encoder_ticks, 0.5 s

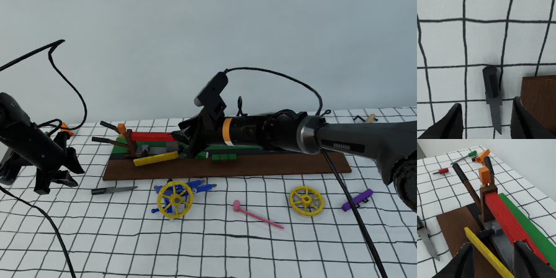R joints 33 119 -84 -72 -30 60, 425 110 155, 42 84 -35, 90 -45 0, 26. L joints 18 104 -73 -16 58 -65, 363 356 82, 14 -18 -97, 99 1 14, 31. Camera -9 26 550, 72 3 -70, 0 -100 -5
2429,3408,1096,1223,1712,2727,26,2253,3229,1221,1863,2705,1307,31

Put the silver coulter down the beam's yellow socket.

2429,3408,1096,1223,1712,2727,27,2253,3329,1169,1826,2731,1268,32
